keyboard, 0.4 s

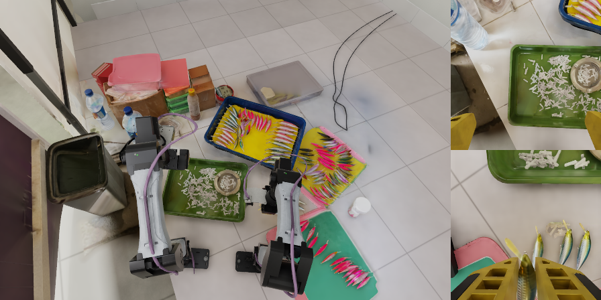R 161 876 260, -15 99 -2, 9 4 99, 15. L -182 686 364, 1 89 45, 100 1 -5, 94. Camera 994, 1 87 50, 100 -1 0

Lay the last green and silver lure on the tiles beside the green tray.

R> d1 f45 s6 q3 x5
